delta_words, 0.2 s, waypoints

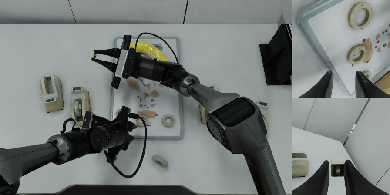R -140 722 454, -96 1 29, 26 -43 87, 17. L -45 812 259, 41 84 37, 29 -50 82, 27. Camera 875, 0 91 41, 100 0 0

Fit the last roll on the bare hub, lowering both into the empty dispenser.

R right 0 close 17 L right 31 up 4 near 33 tipnear 14 cw 7 tipleft 4 open 1
